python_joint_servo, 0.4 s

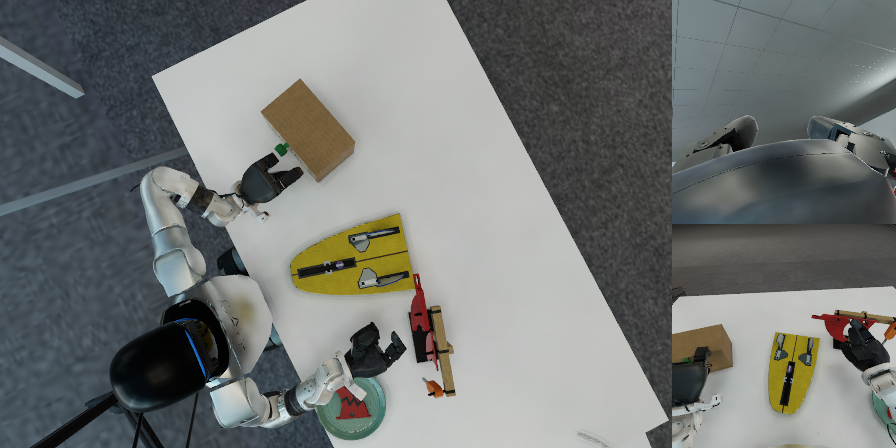R joints 6 -31 -2 -32 79 18 -36, 311 -152 214, 50 52 69, 85 -44 -29, 40, tips -25 57 123, -25 111 123, -53 48 55. L joints 0 74 -54 -34 13 60 74, 272 253 114, 80 3 -60, 59 -24 77, 37, tips 26 57 122, 30 111 119, 58 47 55. Camera 298 64 1049, 2 4 -100, 92 -40 0
right.servo_j([0.110, -0.534, -0.041, -0.551, 1.374, 0.311, -0.631])
right.gripper.move(0.040)
right.move_thumb(-0.025, 0.057, 0.123)
right.move_index(-0.025, 0.111, 0.123)
right.move_middle(-0.053, 0.048, 0.055)
left.servo_j([0.003, 1.293, -0.935, -0.594, 0.233, 1.044, 1.295])
left.gripper.move(0.037)
left.move_thumb(0.026, 0.057, 0.122)
left.move_index(0.030, 0.111, 0.119)
left.move_middle(0.058, 0.047, 0.055)

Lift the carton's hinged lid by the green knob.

right.gripper.move(0.038)
left.servo_j([0.245, 1.128, -0.612, -0.643, 0.178, 1.158, 1.357])
left.gripper.move(0.044)
left.move_thumb(0.026, 0.058, 0.122)
